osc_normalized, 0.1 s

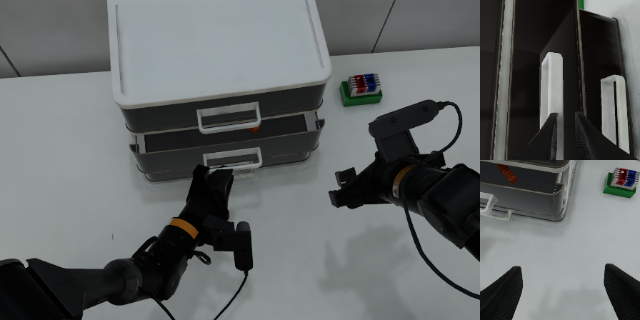R 268 -188 252, 51 15 -84, 28 -96 -1, 69. L 321 17 146, 81 -49 -32, -38 -2 -93, 13. Camera 5 23 950, 39 -4 -92, -9 -100 0

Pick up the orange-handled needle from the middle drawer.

[0.000, 0.000, 0.000, -0.006, 0.001, 0.001, -0.26, -0.099, -0.007, 0.000, -0.003, 0.020, 0.003, 0.84]
